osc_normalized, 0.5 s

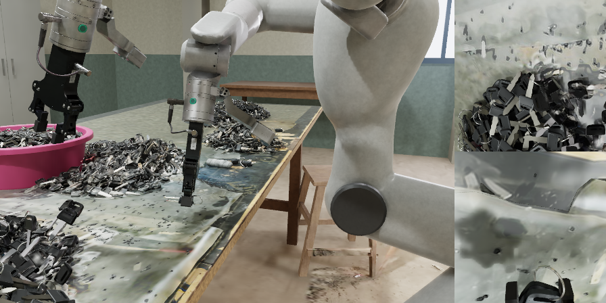R 288 221 41, 2 30 -95, -34 90 28, 28. L 461 354 178, 38 -1 -93, -91 19 -37, 36. Camera -18 879 294, 32 -92 -23, -94 -33 1

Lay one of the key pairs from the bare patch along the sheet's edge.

[0.002, 0.010, -0.071, -0.004, -0.009, 0.005, 0.51, 0.000, 0.000, 0.000, 0.000, 0.000, 0.000, -0.02]
